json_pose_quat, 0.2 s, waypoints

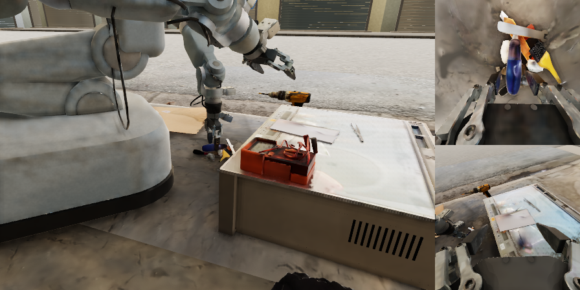R 298 -323 372, 78 24 -59, 28 -96 -2, 101. L 272 32 31, 0 0 -100, 1 -100 0, 51. Camera -196 -961 512, 40 82 -40, 90 -44 0
{"right": {"position": [0.298, -0.323, 0.372], "rotation": [0.072, -0.882, -0.123, -0.450], "gripper": 0.101}, "left": {"position": [0.272, 0.032, 0.031], "rotation": [0.001, -1.000, -0.005, 0.002], "gripper": 0.051}}

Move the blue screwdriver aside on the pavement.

{"left": {"position": [0.273, 0.032, 0.030], "gripper": 0.050}}
